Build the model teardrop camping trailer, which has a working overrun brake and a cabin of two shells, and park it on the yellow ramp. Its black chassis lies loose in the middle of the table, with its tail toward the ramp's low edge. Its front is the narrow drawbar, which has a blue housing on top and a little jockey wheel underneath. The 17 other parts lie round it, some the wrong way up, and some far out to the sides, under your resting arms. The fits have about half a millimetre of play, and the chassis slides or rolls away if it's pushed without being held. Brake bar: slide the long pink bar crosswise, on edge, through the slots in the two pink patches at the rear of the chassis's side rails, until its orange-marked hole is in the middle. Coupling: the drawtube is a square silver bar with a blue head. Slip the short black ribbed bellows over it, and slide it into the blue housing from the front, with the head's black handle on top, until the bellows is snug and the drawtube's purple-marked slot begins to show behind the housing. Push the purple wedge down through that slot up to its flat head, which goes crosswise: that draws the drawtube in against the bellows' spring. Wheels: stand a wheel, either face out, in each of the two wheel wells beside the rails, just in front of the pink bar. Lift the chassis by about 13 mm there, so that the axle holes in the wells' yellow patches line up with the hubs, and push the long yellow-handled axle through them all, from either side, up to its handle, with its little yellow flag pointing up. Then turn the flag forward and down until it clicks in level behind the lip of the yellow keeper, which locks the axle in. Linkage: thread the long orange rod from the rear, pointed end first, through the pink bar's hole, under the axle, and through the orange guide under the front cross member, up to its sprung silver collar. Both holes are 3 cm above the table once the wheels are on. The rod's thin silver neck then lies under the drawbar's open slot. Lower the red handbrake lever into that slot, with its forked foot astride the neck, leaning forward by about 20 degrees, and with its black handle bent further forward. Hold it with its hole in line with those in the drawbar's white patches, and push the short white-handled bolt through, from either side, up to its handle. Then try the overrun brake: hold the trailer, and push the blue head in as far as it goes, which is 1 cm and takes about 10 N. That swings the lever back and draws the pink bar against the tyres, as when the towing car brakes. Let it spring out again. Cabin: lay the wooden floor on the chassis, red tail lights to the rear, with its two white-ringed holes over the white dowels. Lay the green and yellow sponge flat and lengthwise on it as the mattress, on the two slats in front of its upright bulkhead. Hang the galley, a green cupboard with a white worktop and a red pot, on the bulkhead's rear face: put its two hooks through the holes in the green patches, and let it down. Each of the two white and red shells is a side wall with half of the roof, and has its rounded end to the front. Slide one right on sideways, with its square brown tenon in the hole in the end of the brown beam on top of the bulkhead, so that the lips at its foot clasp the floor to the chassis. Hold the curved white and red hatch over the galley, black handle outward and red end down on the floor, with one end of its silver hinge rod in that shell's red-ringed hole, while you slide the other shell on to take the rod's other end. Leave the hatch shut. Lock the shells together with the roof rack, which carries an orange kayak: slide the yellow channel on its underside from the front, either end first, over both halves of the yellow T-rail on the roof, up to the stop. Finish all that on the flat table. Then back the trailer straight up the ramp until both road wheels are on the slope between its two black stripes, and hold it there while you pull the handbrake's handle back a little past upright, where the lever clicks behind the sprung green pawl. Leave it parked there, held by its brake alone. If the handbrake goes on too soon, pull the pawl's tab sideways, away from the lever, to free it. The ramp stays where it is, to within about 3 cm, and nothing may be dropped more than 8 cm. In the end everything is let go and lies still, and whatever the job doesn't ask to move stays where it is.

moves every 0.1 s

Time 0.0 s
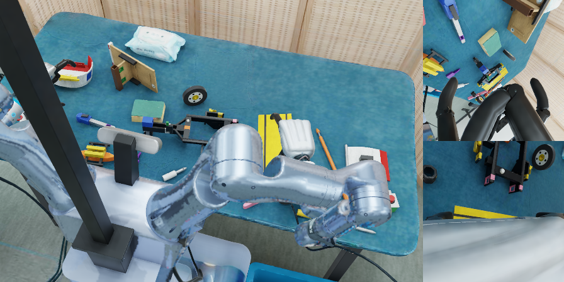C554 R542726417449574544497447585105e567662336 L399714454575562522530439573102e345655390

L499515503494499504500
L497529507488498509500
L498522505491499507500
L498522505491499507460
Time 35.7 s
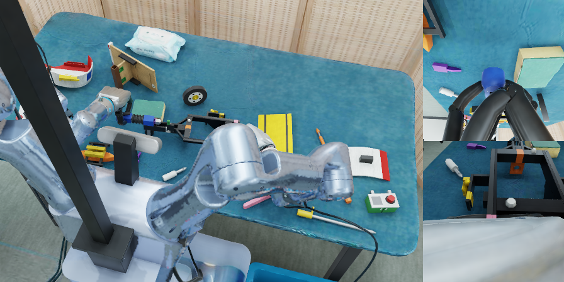C554 R514755432411545507508500600004e558673354 L436746451547588492514502599023e387665422

L505500500
L506500500
L508500499
L508500499500499501490
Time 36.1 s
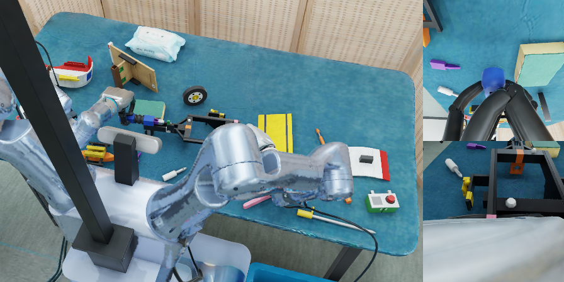C554 R514755432411545507508500600004e558673354 L439746450546588492514502599023e389665422

L508499499
L504499499
hold
hold
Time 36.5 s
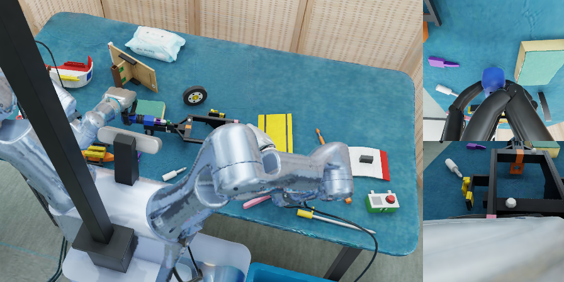C554 R514755432411545507508500600004e558673354 L440746450546589492513502599023e391666422

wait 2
L499500500
L497500500
L495499500
L494500500
L496500501500500500518
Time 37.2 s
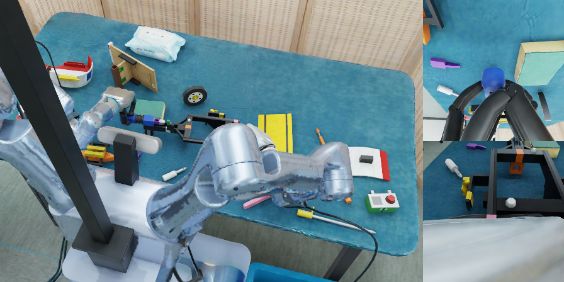C554 R514755432411545507508500600004e558673354 L439746450546588492513502599023e390666422

L498500500500500500518
L498500500500500500515
L496501501500499501505
L495501501
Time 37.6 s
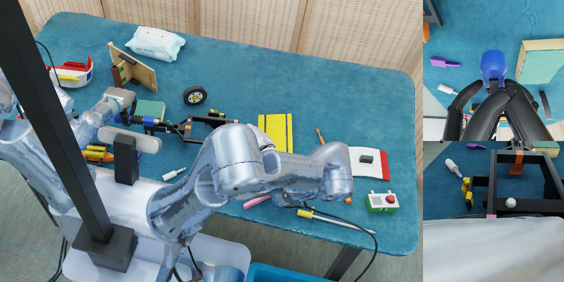C554 R514755432411545507508500600004e558673354 L440746450547588492514502599030e390666422

L496501501
L497500501
L498500501
hold
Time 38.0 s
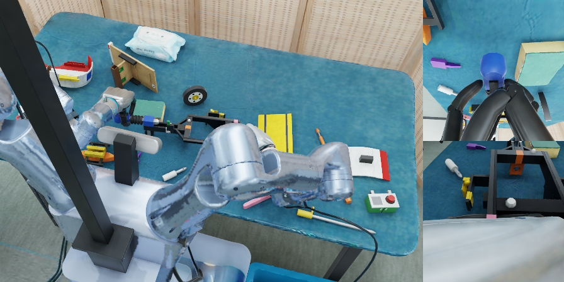C554 R514755432411545507508500600004e558673354 L439746450546588492513502599030e390665422

L497494501
L494489501
L492480502
L490474502
